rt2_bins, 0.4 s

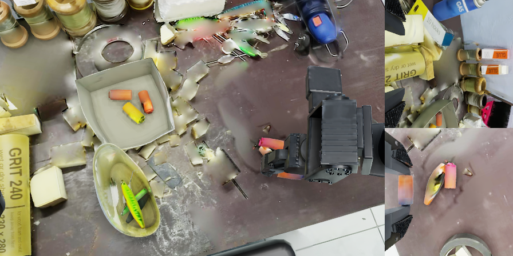R 252 -219 63, 1 0 -100, -38 -93 0, 49. L 374 331 144, 79 -22 -57, -26 -96 0, 82. Camera 167 -3 767, 30 -8 -95, -26 -97 0

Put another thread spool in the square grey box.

0 132 135 129 128 129 128 134 128 128 128 128 128 128 0
